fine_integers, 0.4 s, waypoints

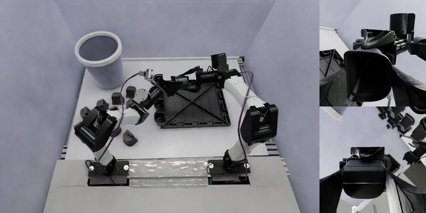R 356 -70 272, 22 87 -44, -69 -18 -70, 63. L 343 -42 287, 66 -71 27, -62 -30 72, 60. Camera -169 45 960, 49 0 -87, -2 -100 -1
35593,-7003,27238,-18257,9112,2681,6307,34340,-4209,28671,14084,157,12447,6032

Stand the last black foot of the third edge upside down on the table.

35504,-7390,27156,-18300,9048,2748,2216,34165,-3871,28640,14125,70,12411,8620
